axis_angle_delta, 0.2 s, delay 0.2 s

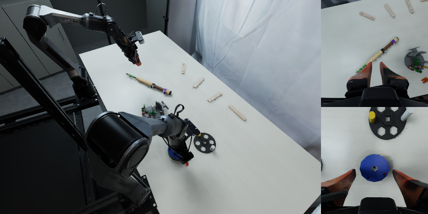R 224 -238 46, 14 0 -99, -1 -100 0, 98. L 292 228 172, 42 -9 -90, -24 -97 -1, 18. Camera 14 -423 688, 33 51 -79, 84 -54 1

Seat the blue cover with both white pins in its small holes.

right position: 0.3 0.1 -1.7; rotation: -0.43 0.10 0.90 0.1; gripper: 9.9
left position: 0.0 0.0 0.0; rotation: 0.58 0.80 -0.10 0.1; gripper: 1.7
